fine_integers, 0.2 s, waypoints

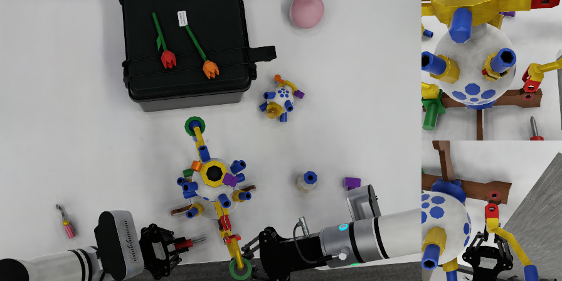R 191 -23 144, -11 87 -48, -94 -25 -24, 14. L 231 80 36, 18 -68 -71, -97 -25 0, 13. Camera 160 27 977, 27 -1 -96, -5 -100 0
19146,-2262,14377,-18256,12097,8408,1390,23148,8026,3638,20101,-15549,8305,1288

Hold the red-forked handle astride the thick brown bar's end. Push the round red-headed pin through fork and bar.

19066,-2329,14293,-18570,11879,8555,0,23126,8030,3634,20103,-15550,8298,0
